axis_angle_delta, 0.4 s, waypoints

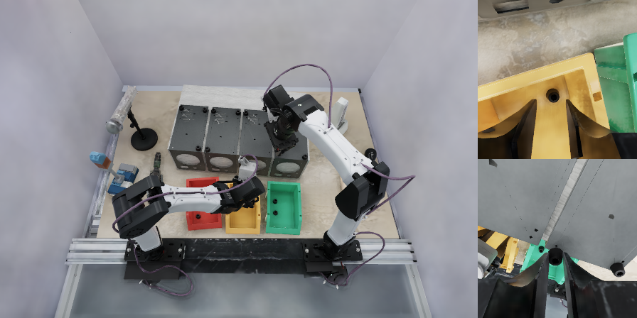R 296 -117 211, 25 9 -96, 34 -94 0, 16. L 191 -18 47, 57 -30 -77, -28 -95 17, 31. Camera -143 22 970, 47 -1 -88, 0 -100 1

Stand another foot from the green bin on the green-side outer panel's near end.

right position: 0.1 -0.1 -1.0; rotation: -0.91 0.05 -0.41 0.2; gripper: 1.1
left position: 0.0 -0.6 -1.5; rotation: 0.08 -0.55 0.83 1.0; gripper: 3.1
